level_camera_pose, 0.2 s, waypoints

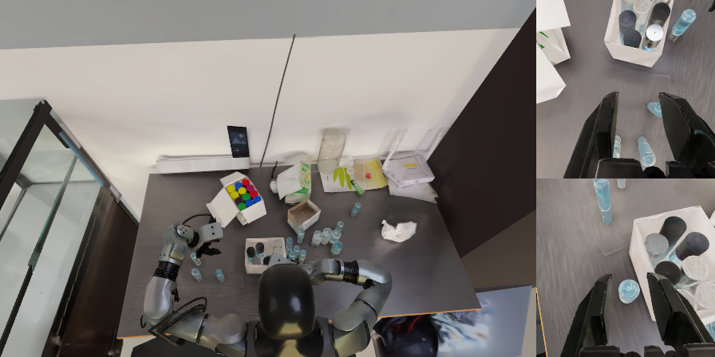R 0 970 297, -73 65 22, 28 0 96, 29. L -166 901 357, 55 83 12, 21 0 -98, 34. Camera 1092, 0 82 57, 100 0 0
R500743324427565522528500596029 L459725339555583512521500402034

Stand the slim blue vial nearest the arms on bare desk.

R500743324427565522528500596030 L458725339555583511521499402035
